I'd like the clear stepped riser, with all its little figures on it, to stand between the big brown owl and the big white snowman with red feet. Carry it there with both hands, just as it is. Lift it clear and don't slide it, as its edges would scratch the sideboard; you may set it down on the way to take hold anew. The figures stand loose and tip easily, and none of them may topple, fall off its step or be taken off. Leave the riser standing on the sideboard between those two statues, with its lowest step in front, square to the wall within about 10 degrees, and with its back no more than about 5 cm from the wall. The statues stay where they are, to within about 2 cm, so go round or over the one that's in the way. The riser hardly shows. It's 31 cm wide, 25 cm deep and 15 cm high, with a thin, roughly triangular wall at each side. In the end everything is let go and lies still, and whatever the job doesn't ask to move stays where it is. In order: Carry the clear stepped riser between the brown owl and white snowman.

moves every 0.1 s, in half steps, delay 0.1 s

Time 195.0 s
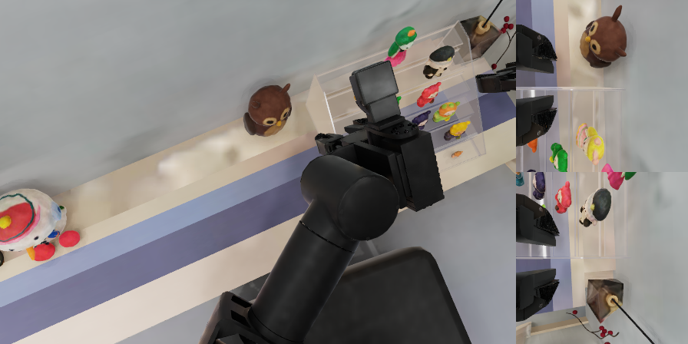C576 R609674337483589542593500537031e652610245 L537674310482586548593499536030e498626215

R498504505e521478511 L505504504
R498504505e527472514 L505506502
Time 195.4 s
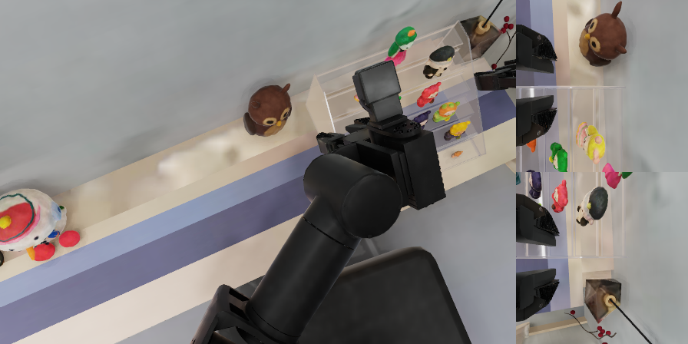C576 R609675338483589542593500537031e656607247 L539675311482586548593499536030e496625217

L497498503
hold
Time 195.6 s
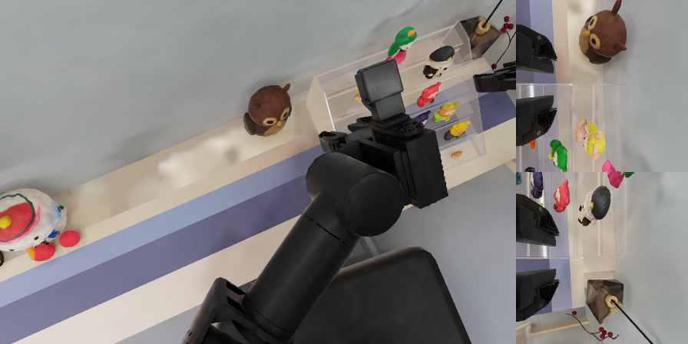C576 R609675338483589542593500537031e656607247 L539675312482586548593499536030e495625218

hold
hold
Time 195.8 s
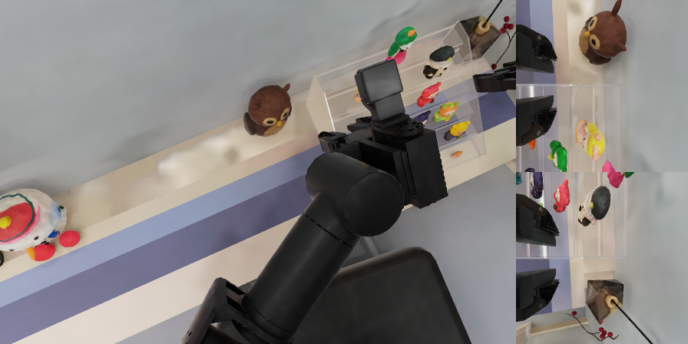C576 R609675338483589542593500537031e656607248 L539675311482586548593500536030e495625218

R499506508 L498508505
R496514514 L497514512
R494524513 L494524513502498501500
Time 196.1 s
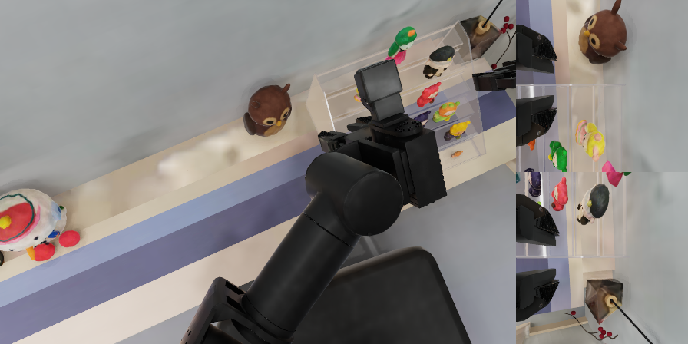C576 R609676339483589542593500537031e655607248 L539676312482586548594500535030e495624219

R495532511 L497528512
R496522505e506492511 L500520504e483494514
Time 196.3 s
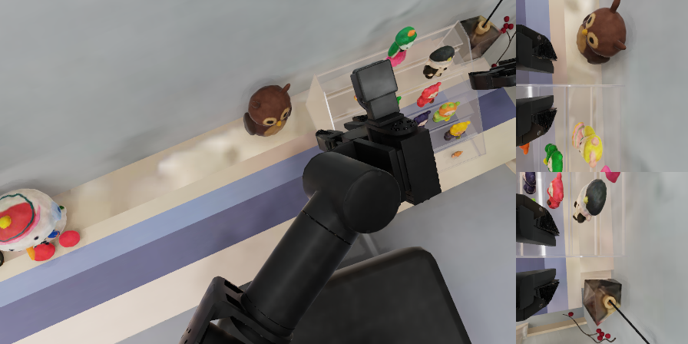C576 R608679341483589542593500537031e655607249 L538678313482586548593500536030e494624219

R497520503e506492511 L500518504e481492518
R500522504 L495518507
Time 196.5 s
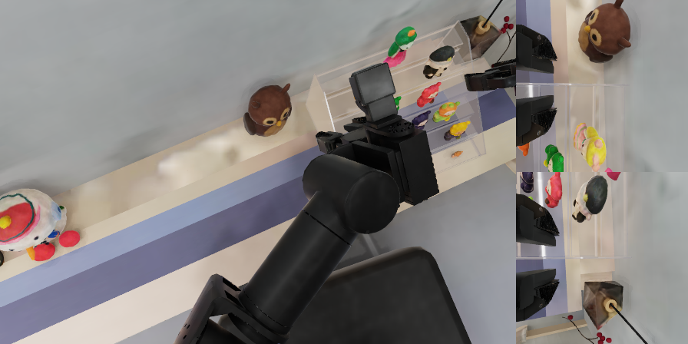C576 R608681341483589542593500537031e655606250 L538680314482586548593499536030e493624220

R498518499 L497516503
R497514501498500499494 L497514501500500500495
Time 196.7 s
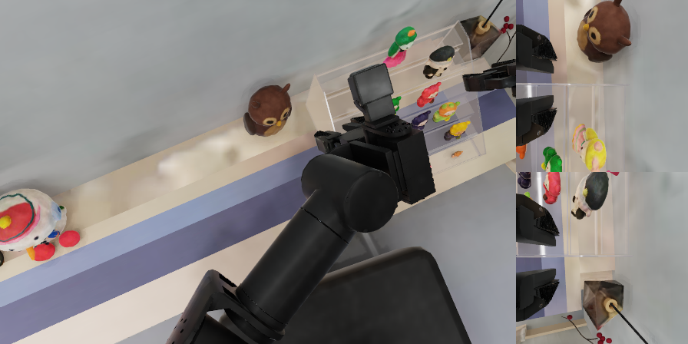C576 R608683342483589542593500537031e655606251 L538682314482586548593499536030e492623221

R498514504500500500494 L498514504500500500495
R497510501 L497510501e485492515
